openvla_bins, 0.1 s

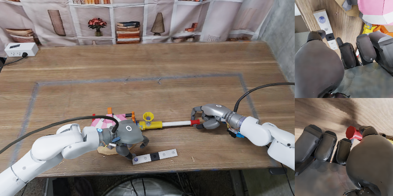R 201 106 958, -51 54 67, 8 80 -59, 17, tips -45 -151 231, -44 -177 231, -14 -138 140, 5 -143 133, 21 -150 124. L -39 199 839, 4 59 81, 62 -65 44, 31, tips -67 147 221, -65 187 221, -32 150 130, -10 154 129, 2 168 110. Camera 875, 0 -57 -82

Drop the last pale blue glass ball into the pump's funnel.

128 128 128 128 128 128 0 128 128 128 128 128 128 128 128 128 128 128 128 128 128 128 128 130 128 128 128 129 91 128 128 128 128 128 128 128 128 128 128 128 128 128 128 128
